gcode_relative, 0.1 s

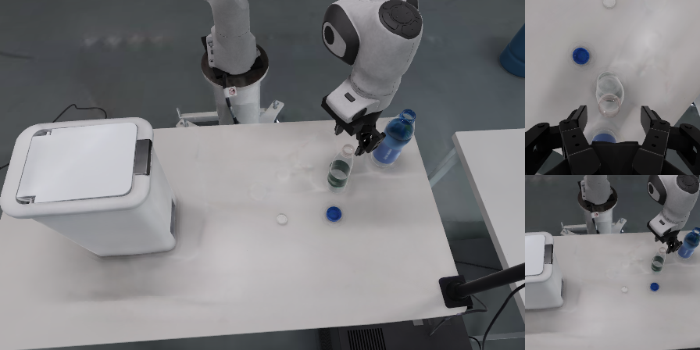R 544 126 214, 0 0 -100, -96 -27 0, 62. Camera 898 -223 881, -44 16 -88, 33 94 1

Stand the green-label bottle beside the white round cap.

G91 G1 X0.2 Y0.0 Z-3.4
